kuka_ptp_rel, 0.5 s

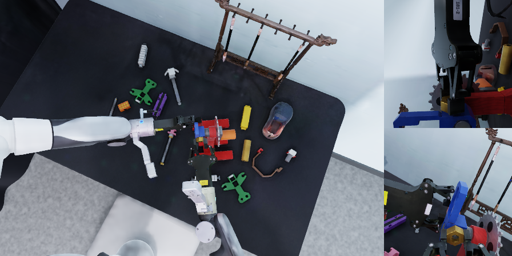R joints 20 45 -61 -101 21 -11 -25, 477 -42 164, 83 55 3, 52 -80 31, 23. L joints -64 36 105 -76 21 -4 34, 533 1 166, 58 -82 -1, 1 1 -100, 23. Camera 321 -96 1029, 21 11 -97, 48 -88 0

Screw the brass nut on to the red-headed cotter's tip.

R: PTP_REL {A1 -3.57, A2 -2.11, A3 4.51, A4 0.05, A5 25.08, A6 -7.42, A7 9.09}
R: GRIP(0.0)
L: PTP_REL {A1 -0.02, A2 -0.05, A3 -0.01, A4 0.16, A5 -0.02, A6 -0.12, A7 0.02}
L: GRIP(0.0)
